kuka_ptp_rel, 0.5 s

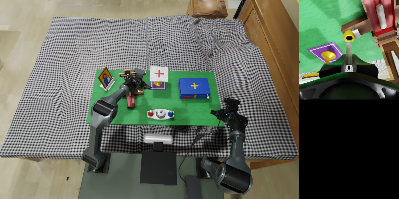R joints -20 67 -41 4 39 -6, 269 -383 458, 50 -14 -85, 27 96 0, 29. L joints -24 125 -91 6 33 -9, 491 91 370, 49 -15 -86, 32 95 1, 12. Camera -138 21 1347, 47 1 -88, 5 -100 2

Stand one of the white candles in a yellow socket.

R: GRIP(29.2)
L: PTP_REL {A1 -0.04, A2 0.31, A3 0.41, A4 0.15, A5 -0.68, A6 -0.20}
L: GRIP(5.7)
